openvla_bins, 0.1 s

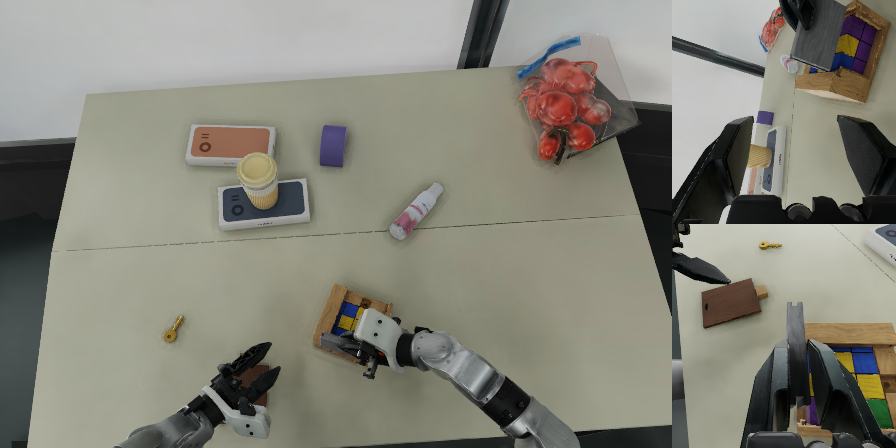R 14 191 941, -83 1 56, 31 -83 47, 12. L -101 218 919, 71 -52 48, 13 77 63, 58. Camera 1058, -2 -43 -90

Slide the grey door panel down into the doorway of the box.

129 128 130 129 129 130 0 125 128 129 116 131 120 186
